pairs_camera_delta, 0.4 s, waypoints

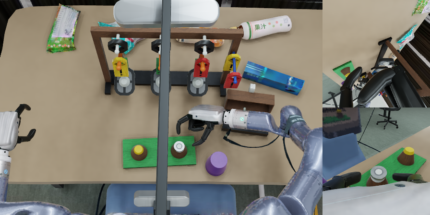R 81 95 1250, -60 79 14, -76 -61 22, 52, tips -13 86 138, -25 124 153, -27 73 96, -43 81 86, -57 79 69. L -384 38 1174, 64 -23 74, -15 -97 -18, 56, tips 24 79 133, 44 124 147, 37 72 86, 53 78 76, 67 77 62. Camera 1278, 0 -38 -93

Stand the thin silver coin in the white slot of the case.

R: position x=-9 y=+4 z=+1 rotation rx=-4.0 ry=-1.3 rz=+1.6 grip=+6 thumb thumb_x=+0 thumb_y=+0 thumb_z=+0 index index_x=+0 index_y=-1 index_z=+0 middle middle_x=+0 middle_y=+0 middle_z=+0 | L: position x=+0 y=-1 z=+0 rotation rx=+0.0 ry=+0.0 rz=-0.1 grip=+1 thumb thumb_x=+0 thumb_y=+0 thumb_z=+0 index index_x=+0 index_y=-1 index_z=+0 middle middle_x=+0 middle_y=+0 middle_z=+0
